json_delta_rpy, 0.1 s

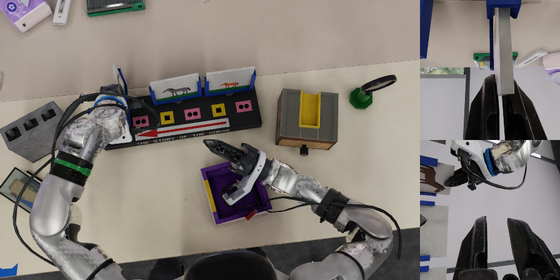R 291 -6 168, 45 84 28, -35 -13 93, 19. L 442 175 138, 71 2 -70, -2 100 0, 5. Camera 70 17 958, 28 -3 -96, -11 -99 0

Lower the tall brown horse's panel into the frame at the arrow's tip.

{"right": {"grip": 0.26}, "left": {"position": {"x": -0.1, "y": 0.0, "z": -3.9}, "grip": 0.00}}
